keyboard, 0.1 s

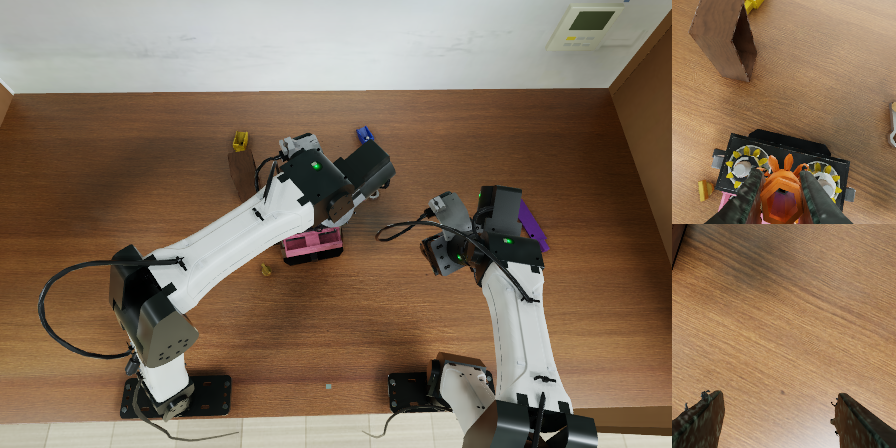R 205 734 307, -22 86 45, 89 0 45, 56. L -45 647 373, -26 77 58, 91 0 41, 19. Camera 878, 1 90 43, 100 -2 0

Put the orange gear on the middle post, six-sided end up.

L> f1 s1 x19
